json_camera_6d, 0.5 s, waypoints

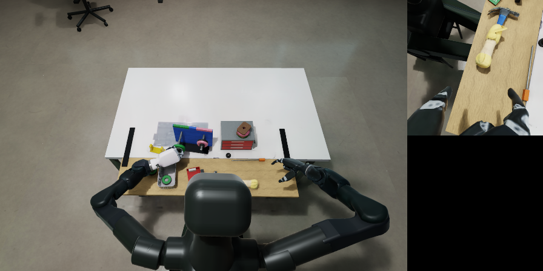R 353 182 1155, -47 59 66, -26 -81 53, 80, tips 8 75 177, 7 171 186, -5 90 119, -23 94 124, -42 95 121. L -138 82 1290, 23 -52 82, 96 -4 -29, 29, tips -14 110 164, -14 164 173, 1 110 113, 22 112 112, 38 116 113. Camera 1257, -1 -53 -85
{"right": {"position": [0.353, 0.182, 1.155], "rotation": [-0.847, -0.079, -0.526, -0.256, -0.806, 0.534], "gripper": 0.080, "thumb": [0.008, 0.075, 0.177], "index": [0.007, 0.171, 0.186], "middle": [-0.005, 0.090, 0.119], "ring": [-0.023, 0.094, 0.124], "little": [-0.042, 0.095, 0.121]}, "left": {"position": [-0.138, 0.082, 1.290], "rotation": [-0.186, -0.853, -0.487, 0.956, -0.042, -0.291], "gripper": 0.029, "thumb": [-0.014, 0.110, 0.164], "index": [-0.014, 0.164, 0.173], "middle": [0.001, 0.110, 0.113], "ring": [0.022, 0.112, 0.112], "little": [0.038, 0.116, 0.113]}}

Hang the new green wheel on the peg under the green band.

{"right": {"position": [0.353, 0.182, 1.155], "rotation": [-0.846, -0.080, -0.527, -0.256, -0.806, 0.534], "gripper": 0.084, "thumb": [0.008, 0.076, 0.177], "index": [0.007, 0.171, 0.186], "middle": [-0.005, 0.090, 0.119], "ring": [-0.023, 0.094, 0.124], "little": [-0.042, 0.095, 0.121]}, "left": {"position": [-0.143, 0.086, 1.285], "rotation": [-0.172, -0.853, -0.492, 0.952, -0.017, -0.305], "gripper": 0.000, "thumb": [-0.014, 0.110, 0.164], "index": [-0.014, 0.164, 0.173], "middle": [0.001, 0.110, 0.113], "ring": [0.022, 0.112, 0.112], "little": [0.038, 0.116, 0.113]}}
